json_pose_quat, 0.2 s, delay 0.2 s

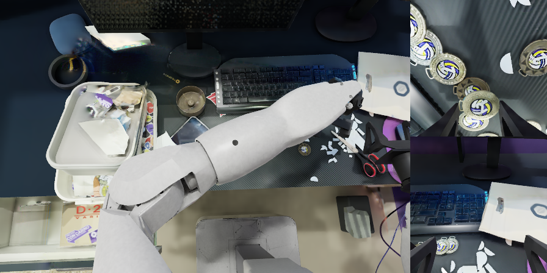R 451 -250 135, 94 -1 -33, -1 -100 0, 89. L 493 -74 30, 1 1 -100, -91 42 -1, 40. Camera 302 230 714, 23 -4 -97, -4 -100 3
{"right": {"position": [0.451, -0.250, 0.135], "rotation": [0.001, 0.815, -0.006, 0.579], "gripper": 0.089}, "left": {"position": [0.493, -0.074, 0.030], "rotation": [0.005, -0.536, 0.844, 0.000], "gripper": 0.040}}

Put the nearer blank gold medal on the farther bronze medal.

{"right": {"position": [0.450, -0.250, 0.133]}, "left": {"position": [0.497, -0.080, 0.018], "rotation": [0.002, -0.536, 0.844, -0.002], "gripper": 0.036}}
